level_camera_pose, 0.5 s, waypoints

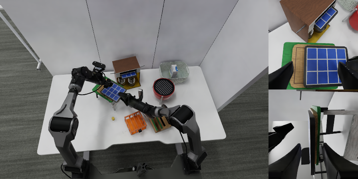R -77 881 476, -83 9 55, 8 100 -4, 37. L -169 805 532, 39 85 35, 82 -15 -55, 80. Camera 1035, 0 86 51, 100 0 0
R481720369417509555508600496037 L458701383539585535582485445080

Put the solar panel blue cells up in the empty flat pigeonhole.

R480718369417510555508600494006 L456701384538586535583485446080
